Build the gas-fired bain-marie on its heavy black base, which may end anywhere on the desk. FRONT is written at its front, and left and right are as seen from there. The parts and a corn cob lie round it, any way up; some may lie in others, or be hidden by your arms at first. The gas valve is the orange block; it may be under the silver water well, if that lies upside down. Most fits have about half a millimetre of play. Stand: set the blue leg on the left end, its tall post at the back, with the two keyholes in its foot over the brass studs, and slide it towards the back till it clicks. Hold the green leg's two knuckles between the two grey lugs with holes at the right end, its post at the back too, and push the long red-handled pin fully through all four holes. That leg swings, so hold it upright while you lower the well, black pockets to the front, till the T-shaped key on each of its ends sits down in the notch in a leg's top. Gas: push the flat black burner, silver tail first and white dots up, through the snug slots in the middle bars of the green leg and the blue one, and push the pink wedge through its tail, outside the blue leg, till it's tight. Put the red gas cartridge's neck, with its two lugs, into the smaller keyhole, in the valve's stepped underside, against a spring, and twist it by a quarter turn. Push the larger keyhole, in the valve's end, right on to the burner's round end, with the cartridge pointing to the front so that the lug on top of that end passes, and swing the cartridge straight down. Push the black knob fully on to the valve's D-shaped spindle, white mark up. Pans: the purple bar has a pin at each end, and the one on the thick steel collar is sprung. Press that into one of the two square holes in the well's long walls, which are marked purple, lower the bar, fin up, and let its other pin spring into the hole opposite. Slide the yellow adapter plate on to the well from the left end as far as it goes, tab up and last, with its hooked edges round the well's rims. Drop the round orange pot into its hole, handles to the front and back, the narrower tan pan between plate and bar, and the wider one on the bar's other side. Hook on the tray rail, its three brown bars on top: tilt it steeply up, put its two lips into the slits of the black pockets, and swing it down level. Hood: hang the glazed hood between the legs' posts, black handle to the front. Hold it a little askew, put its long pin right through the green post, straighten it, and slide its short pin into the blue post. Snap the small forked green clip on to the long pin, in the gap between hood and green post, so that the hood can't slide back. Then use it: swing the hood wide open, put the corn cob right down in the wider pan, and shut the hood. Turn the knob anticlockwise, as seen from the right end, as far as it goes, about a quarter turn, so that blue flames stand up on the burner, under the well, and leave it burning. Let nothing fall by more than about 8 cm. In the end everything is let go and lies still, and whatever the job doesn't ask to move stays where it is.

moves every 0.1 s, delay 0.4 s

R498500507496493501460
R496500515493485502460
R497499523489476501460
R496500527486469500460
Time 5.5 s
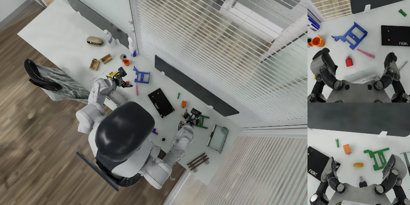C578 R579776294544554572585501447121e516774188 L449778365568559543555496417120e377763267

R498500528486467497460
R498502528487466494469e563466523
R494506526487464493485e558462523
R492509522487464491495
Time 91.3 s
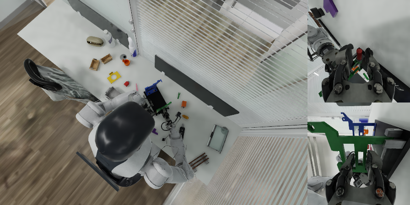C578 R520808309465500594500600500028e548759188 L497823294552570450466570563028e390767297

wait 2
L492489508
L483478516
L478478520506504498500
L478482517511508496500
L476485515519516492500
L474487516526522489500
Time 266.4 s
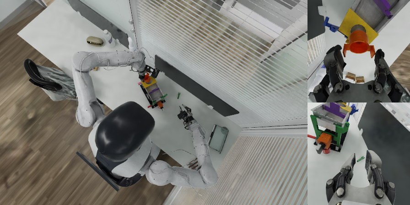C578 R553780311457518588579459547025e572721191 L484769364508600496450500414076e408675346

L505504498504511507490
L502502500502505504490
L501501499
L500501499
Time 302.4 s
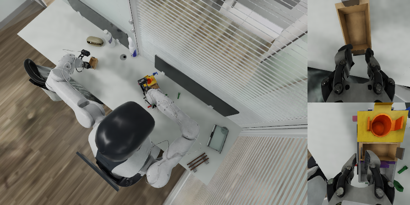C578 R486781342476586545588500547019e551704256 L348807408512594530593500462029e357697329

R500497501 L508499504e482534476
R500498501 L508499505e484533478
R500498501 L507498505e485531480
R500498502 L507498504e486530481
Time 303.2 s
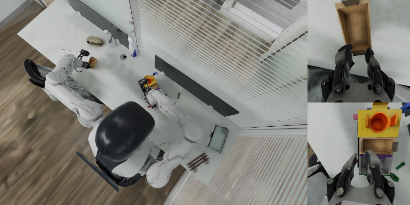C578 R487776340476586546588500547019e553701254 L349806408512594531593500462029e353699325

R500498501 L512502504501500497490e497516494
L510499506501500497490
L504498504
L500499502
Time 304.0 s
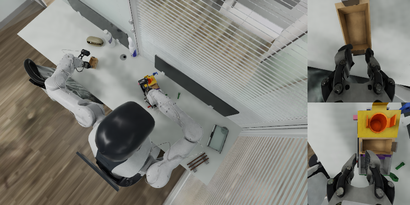C578 R487776340476585546589500546019e553701254 L351806408514594530593499462029e351705321

hold
R511497493507500501500
R522494486514501503500
R531499470521503503500
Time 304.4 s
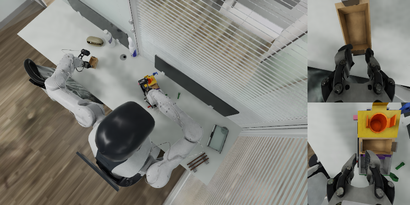C578 R487775340476585546589500546019e556702250 L351806409514594531593499462029e351705321

R532505458526504501500
R533519445530508503500e534542420
R534526441534511505500e521558412
R533538436530516509500
R532544438527521511500
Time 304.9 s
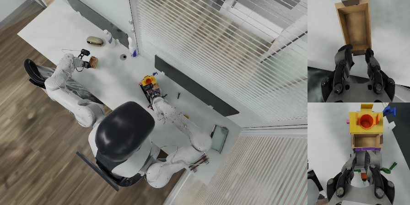C578 R499772331477566572590487541019e566708233 L351806409514594531593499462029e351705321

R532547440522526512500
R533549439518529514500e461565442
R533546438512531515500e455554444
R535543435508534517500
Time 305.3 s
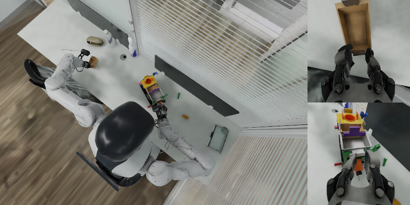C578 R515780310494519598598482510019e569728203 L351806409514594531593499462029e351705321

R533539434502532517500
R531532438499530517500
R533525438495527517500e472499456
R533522437493525518500e480488455
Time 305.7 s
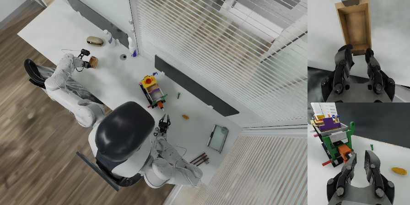C578 R531795286536500593593504464019e556748183 L351806409514594531593499462029e351705321

R535519435488522519500
R535514437486518518500
R537509439483512517500
R537507440480508518500e528431484
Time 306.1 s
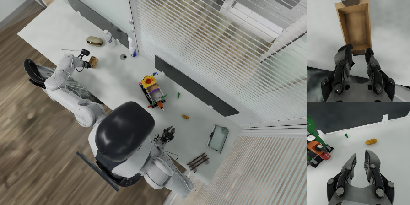C578 R546807261568518571568522430019e547749167 L351806409514594531593499462029e351705321

R539504440477504518500e532416495
R538503441476500518500
R540501442476497514500
R540500443476496511500
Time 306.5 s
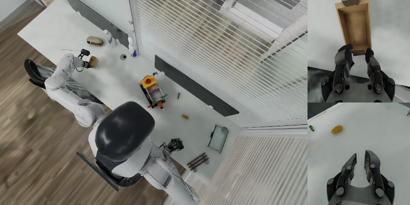C578 R561813235571553547546517413019e552728158 L351806409514594531593499462029e351705321

R532501450480496509500
R528501458484496506500e504466518
R519503469488497504500e504481514
R512503477492498503500
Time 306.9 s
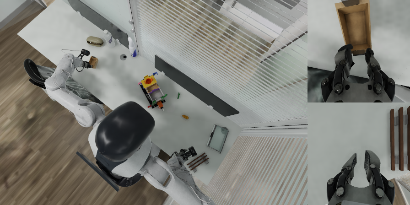C578 R575816210553582524546496411019e561698160 L351806409514594531593499462029e351705321

R505502489496499502500
R503501496
hold
R499501498
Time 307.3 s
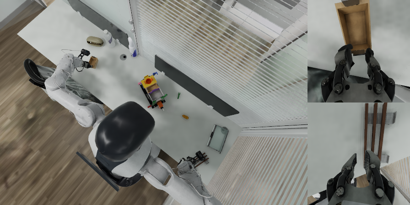C578 R583817198546588511551485415019e562686165 L351806409514594531593499462029e351705321

R499501498
R499501498
R499501498
R499501499
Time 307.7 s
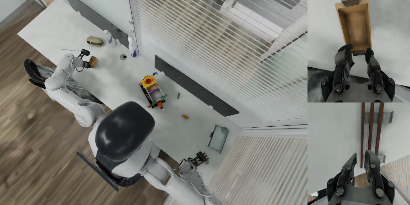C578 R584817197546588510551483416019e562685166 L351806409514594531593499462029e350706320

R499501499
R499501498
R499501498
R499501498
R499501499
R499501499
hold
R499501499
R499501499
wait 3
L511495495500503500490
L522489489501505499490
L540482482503506496490
L551477476503507496490
L559475472503507496490
L562475471503506496490e489495474
L563477469502506496490e492490482
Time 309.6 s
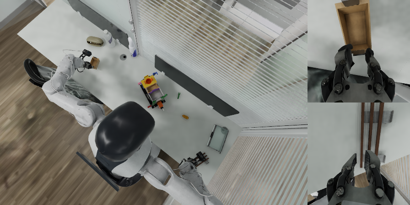C578 R584817197546588510551483416019e562685166 L358802404516594531590499457029e347708313

L562478467500506497490
L561479467498506496490
L562478469498507496490
L562477469498508497490e502489509
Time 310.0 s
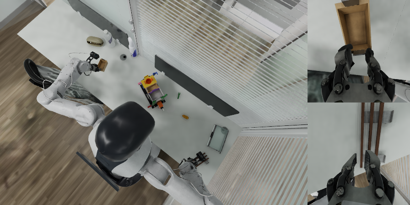C578 R584817197546588510551483416019e562685166 L383792393523591533586496450029e342709302

L564475469498508497490e504486516
L562476469498510498490
L560477468499510499490
L561477467500511499490
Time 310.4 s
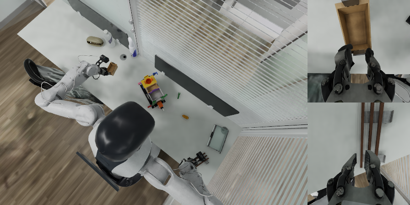C578 R584817197546588510551483416019e562685166 L407783380530591528582490443029e341707302

L562476466501513500490
L560478466503513501490e523484540
L561479464504514502490e530482545
L560485461503515504490
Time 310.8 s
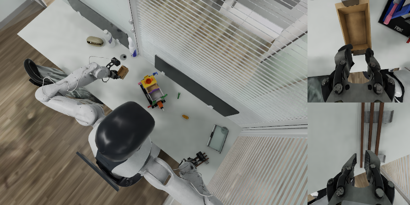C578 R584817197546588510551483416019e562685166 L432774367535591522574488434029e345703311

L560489459502516504490
L556493461501516504490
L552495465501515504490
L540497474500511503490
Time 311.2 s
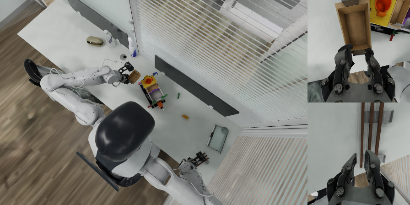C578 R584817197546588510551483416019e562685166 L456765354536591520561493421029e357698327

L530499480500508502490
L523501486500506502490
L519502487499505502490
L523504484500504502490
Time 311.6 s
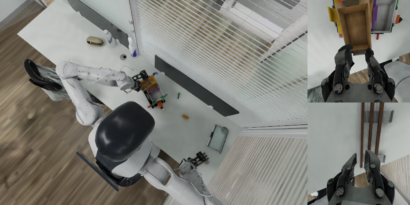C578 R584817197546588510551483416019e562685166 L476763339534593513544496410029e377694343

L530506479500504503490
L526506480500504503490e539506508
L519505487e528507505
L509503492
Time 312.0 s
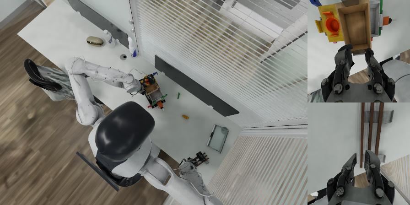C578 R584817197546588510551483416019e562685166 L484764335533594511539497408029e388693348

L503501497
hold
hold
L502506500
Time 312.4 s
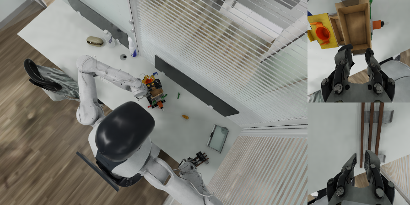C578 R584817197546588510551483416019e562685166 L493765328531595510535499406029e402694351

L503509500
L502510500501500500490
L501507500
L500506499
L500506499
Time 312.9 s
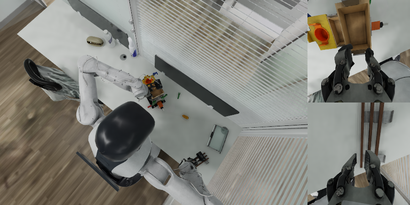C578 R584817197546588510551483416019e562685166 L494767328531595510535498406029e403694351

L500507500
L500508500
L500508500
L499505499
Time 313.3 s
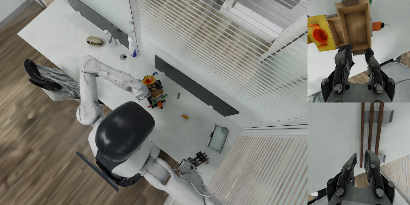C578 R584817197546588510551483416019e562685166 L494769328531594511535499406029e403695351

L500502499
hold
hold
hold
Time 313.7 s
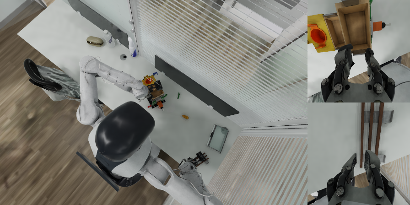C578 R584817197546588510551483416019e562685166 L494771328531594511535499406029e404696351

hold
L499504500
L499506500
L498507500
L499504500
L499504500
L500505500
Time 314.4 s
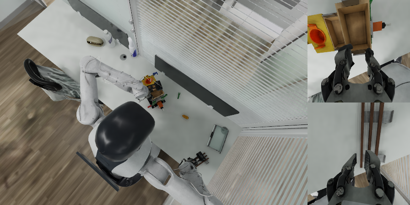C578 R584817197546588510551483416019e562685166 L494773328531594511535499406029e404697351

L499507500
L500505500
L500505500
L500505500
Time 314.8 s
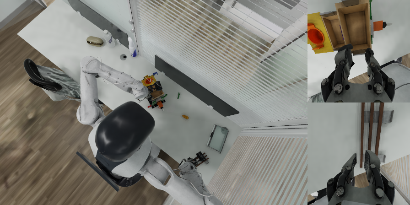C578 R584817197546588510551483416019e562685166 L494774328531594511535499406029e404698351

L499507500
L500505500
L500505500
L500505500
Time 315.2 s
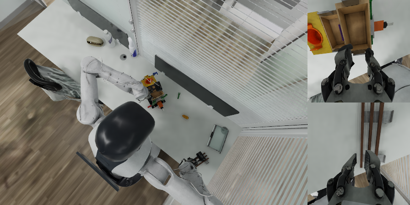C578 R584817197546588510551483416019e562685166 L494776328531594511535499406029e404699351

L499506500
L500505500
L500505500
L500506500
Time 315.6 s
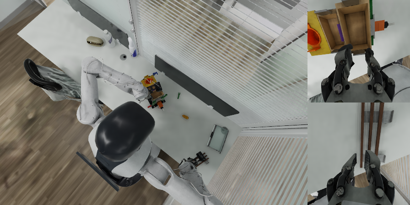C578 R584817197546588510551483416019e562685166 L494778328531594511535499406029e404700351

L500506500
L500505500
L500505500
L500506500
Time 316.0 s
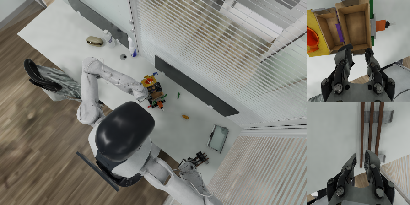C578 R584817197546588510551483416019e562685166 L494780328531594511535499406029e405701351

L500506500
L500505500
L500505500
L500506500
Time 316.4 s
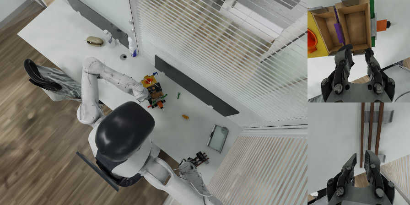C578 R584817197546588510551483416019e562685166 L494782328531594511535499406029e405702351

L499506500
L499505500
L499503499
L500500500
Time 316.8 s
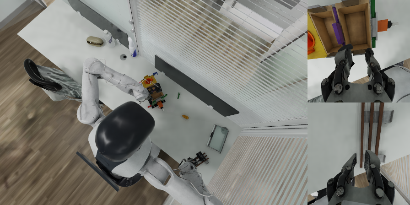C578 R584817197546588510551483416019e562685166 L494784328531594511535499406029e405702351

hold
hold
hold
L500500499
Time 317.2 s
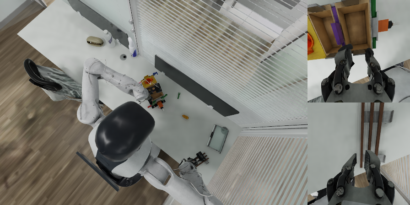C578 R584817197546588510551483416019e562686166 L494785328531594511535500406029e405703351

L499500499
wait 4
R504507499500501500496
R508514499
R506510499
R506509500
R506510500
R505510500
R504508500
R504506500
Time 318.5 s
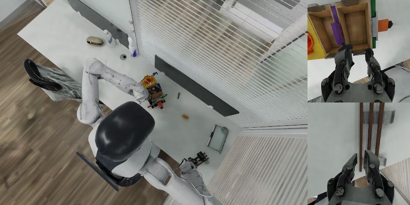C578 R587821196546588510550483415016e562690164 L494785328531594511535499406029e405703351

R503506500
R503506501
R503506501
R503505501
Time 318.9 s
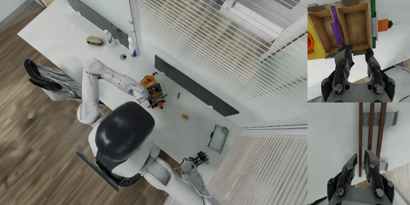C578 R588824197546588510550483415016e562694163 L494785328531594511535499406029e405703351

R502503500501500500484
R501501500501500500484
R500500500500500500493
R500500500500500500493
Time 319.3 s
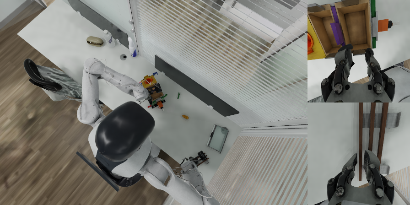C578 R590827197546588510550483415016e562696162 L494785328531594511535499406029e405703351

R500500500500500500493
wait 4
R500491500 L500500500500500500514
R500481500 L500500500500500500513
R501474501 L496488498500500500511
R502472502 L493475497
R502478502 L495473499
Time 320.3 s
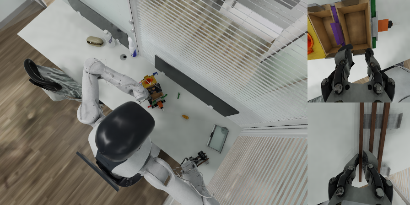C578 R589826196545589510550484415008e562694163 L494785328531594511535499406030e405702351

R503484503 L497479500
R502491502 L499489500
R502496502 L501495501
R501498502 L501499501
